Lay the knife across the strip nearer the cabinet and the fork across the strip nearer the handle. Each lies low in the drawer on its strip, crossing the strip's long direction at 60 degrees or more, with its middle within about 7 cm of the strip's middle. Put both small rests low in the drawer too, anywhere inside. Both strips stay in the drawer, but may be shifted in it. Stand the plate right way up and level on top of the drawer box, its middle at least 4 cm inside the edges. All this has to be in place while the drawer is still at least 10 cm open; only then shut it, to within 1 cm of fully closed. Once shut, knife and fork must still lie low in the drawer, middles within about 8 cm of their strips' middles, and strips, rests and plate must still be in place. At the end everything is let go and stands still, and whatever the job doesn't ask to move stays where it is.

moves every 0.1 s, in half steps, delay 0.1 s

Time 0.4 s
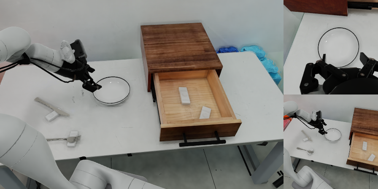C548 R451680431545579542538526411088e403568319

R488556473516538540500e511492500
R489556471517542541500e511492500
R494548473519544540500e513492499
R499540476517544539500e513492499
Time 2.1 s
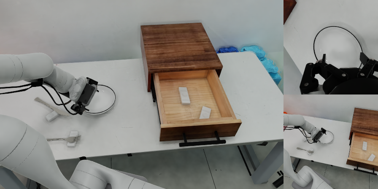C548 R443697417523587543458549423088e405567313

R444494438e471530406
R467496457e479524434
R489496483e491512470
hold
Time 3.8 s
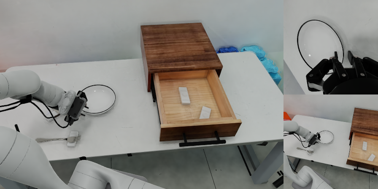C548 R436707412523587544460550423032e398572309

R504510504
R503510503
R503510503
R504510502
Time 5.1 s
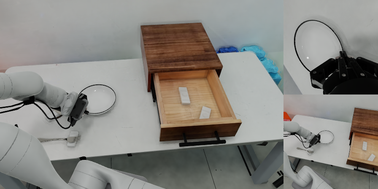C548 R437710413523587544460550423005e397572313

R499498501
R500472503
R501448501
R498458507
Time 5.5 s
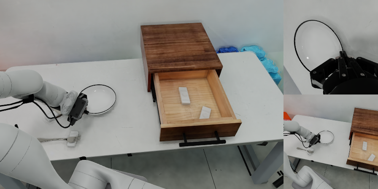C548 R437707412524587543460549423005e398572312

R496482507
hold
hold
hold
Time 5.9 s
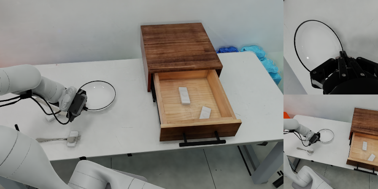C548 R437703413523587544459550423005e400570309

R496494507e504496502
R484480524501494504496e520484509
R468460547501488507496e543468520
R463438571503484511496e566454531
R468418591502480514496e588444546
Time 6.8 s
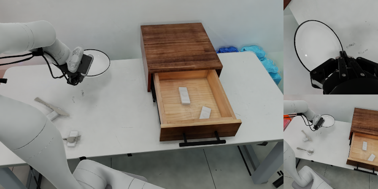C548 R434676443506586551470550419005e427556323

R662422630506500506496e656480595
R705448617503506500496e657496596
R738478594499510499496e655512593
R754504567496512496496e646524584
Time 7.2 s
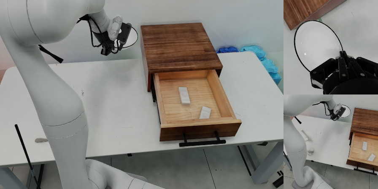C548 R470660468505584554471553421005e457553340

R756528541493516493496e634534574
R734542515490514490496e614538562
R698546497489512491496e594536549
R649540488492510494496e568530534
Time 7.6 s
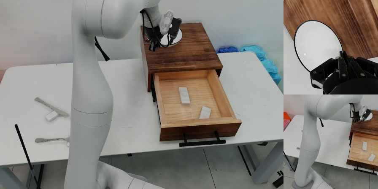C548 R520664475516586549467552421005e481558354

R588526491494506497496e541520519
R533512497e517508509
R506502503
hold
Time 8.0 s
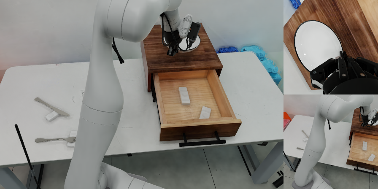C548 R536669473520587545466549420005e490562358

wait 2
R499508501
R497516500
R496518498
R496516498
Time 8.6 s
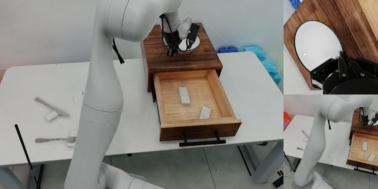C548 R536671473520587545466550420005e490562358

R497512500499500501496
R497512500
R499512501
R499510501
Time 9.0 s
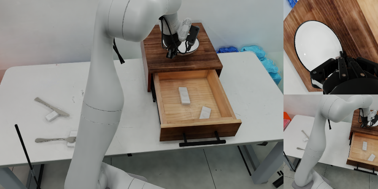C548 R536673473519587545465549420005e490563359

R497510500
R499506499
hold
hold
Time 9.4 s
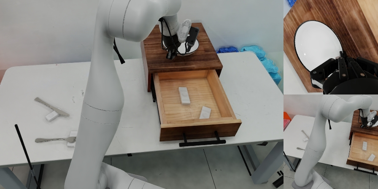C548 R536674473519587545465549420005e490563360

hold
R499500499497500500530
R499500499497500500530
R499502501500500500522
R499504499500500500505
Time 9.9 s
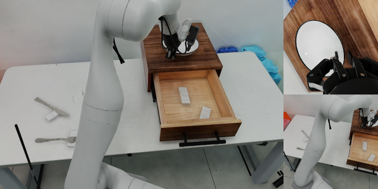C548 R536673474520587545466549420031e490563360

R499504496
hold
hold
R496468490
R491436479
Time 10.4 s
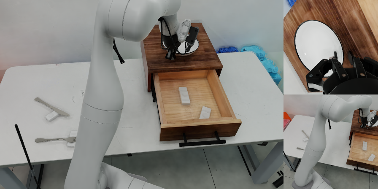C548 R535674473519588544465548419034e489563359

R495444489
R497476500
hold
hold
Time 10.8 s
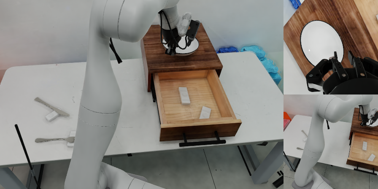C548 R534666471520587545465549420034e488560356

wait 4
R489498503e494500503
R457494507498500504500e482498504
R412490512500500508500e462494503
R369484516501498510500e441490501
R331484511497498511500e424488501
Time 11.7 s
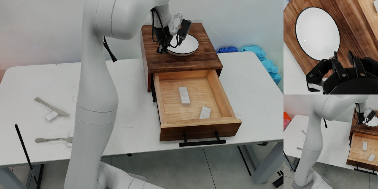C548 R521665472516588544463547420034e482559356

R302490503494498514500e409490500
R281498490493496515500e398494497
R270510470490498512500e388496493
R266526449486500511500e381502491
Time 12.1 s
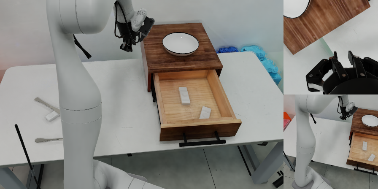C548 R479665471505592540458538418034e464558356

R267542429481500509500e379510491
R282554412477500508500e380518490
R300564397474502505500e383524487
R325572388474504502500e390528486
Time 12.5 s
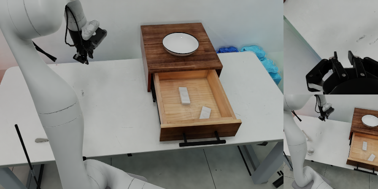C548 R432675455497597525453521414034e441560354

R350574386476504498500e399530483
R378574387477506497500e410532484
R404566396479506495500e423532485
R430556412482506495500e437528488
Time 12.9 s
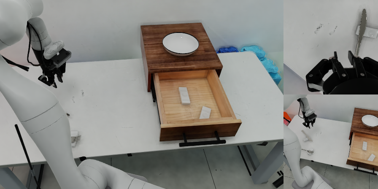C548 R402690432498600508449506414034e422566352

R451542436487504495500e454522492
R476524463494502497500e475514494
R493508487e490504496
hold
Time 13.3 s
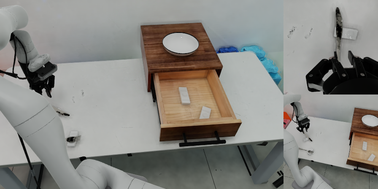C548 R393698420500600500447500415034e413570350

hold
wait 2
R500518506e497508511
R498562510500504500500e494520531
R498598507497506500500e489532546
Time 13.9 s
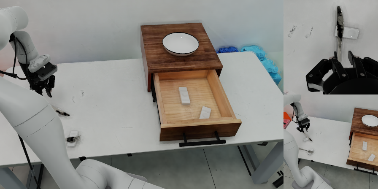C548 R393700422500600501446501416034e413571351

R497588500e490530542
R499544496e495516521
R500510497
hold
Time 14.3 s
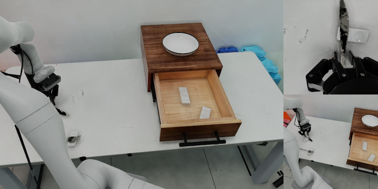C548 R393713422500600500444500417034e411576358

hold
hold
R501500499500500500466
R501500499500500500466
R500500500500500500480
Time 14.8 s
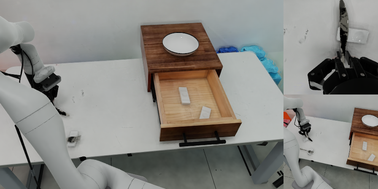C548 R393713422500600500444500417016e411576357

R499500501500500500490
R500500500500500500490
R500500500500500500490
R500466500
R500432500
R525408509503516500490
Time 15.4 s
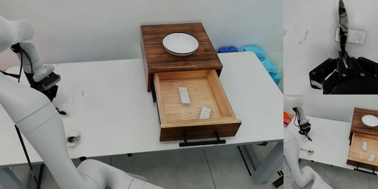C548 R393709421500600499444499417011e412574356

R552404511503530500490
R576414510503534500490
R585424511501534501490
R554458504500520500490
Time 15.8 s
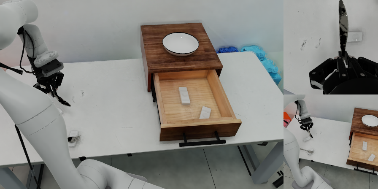C548 R404692423500600500429500430011e417568351

R517486503
hold
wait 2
R500498503500502500490e504500502
R507490510501506501490e510496504
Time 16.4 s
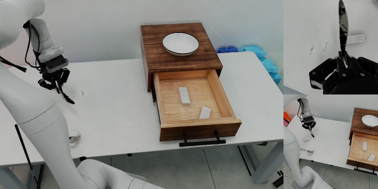C548 R409688423500600500424500434011e421566350

R518482522501512504490e521494508
R532470533503520506490e532490514
R543462542504526507490e543488517
R555456550504532507490e552486520
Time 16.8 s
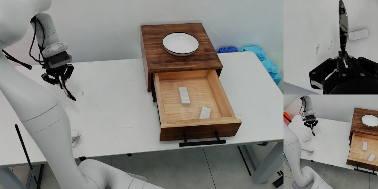C548 R414684428498600502418499443011e425565352

R569454556504536507490e560488523
R583452559505540509490e569488526
R599454558504546510490e576490527
R616456558503550509490e583494532
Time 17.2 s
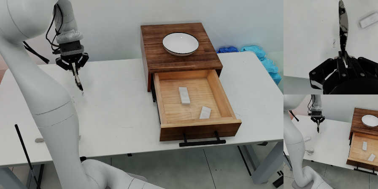C548 R429674439493600506405496468011e437563357

R632462554501554510490e587498533
R644470548500556508490e593502534
R657478538498558507490e594506532
R665486528498560507490e595512531
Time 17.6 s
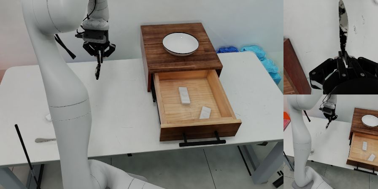C548 R456666450491599511401490508011e455562363

R674496517496560507490e597516529
R677504506494560506490e595522531
R678514493493560504490e593526528
R675522480491558503490e590528522
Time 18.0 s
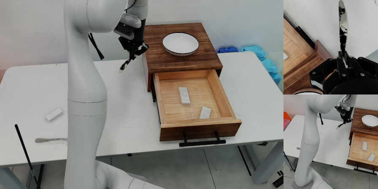C548 R492665453492599511414488550011e473565369

R668526470490556501490e586530521
R657530462490554498490e579530516
R645530456490550498490e572530512
R629530452490544498490e566530512
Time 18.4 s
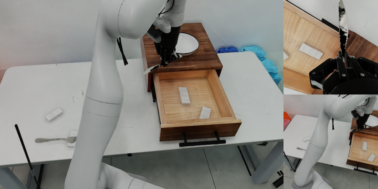C548 R525669446497600507441492581011e490571372

R614528452490540498490e558528509
R595526454493534498490e549524506
R576522461494526497490e538518502
R553514469496518498490e527516502
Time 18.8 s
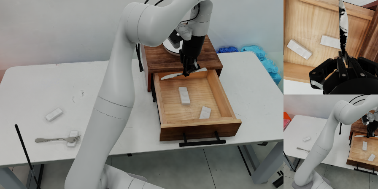C548 R547674437499600502465498594011e500576374

R530508482497512500490e517512503
R513504493497506500490e508508503
R504502499
hold
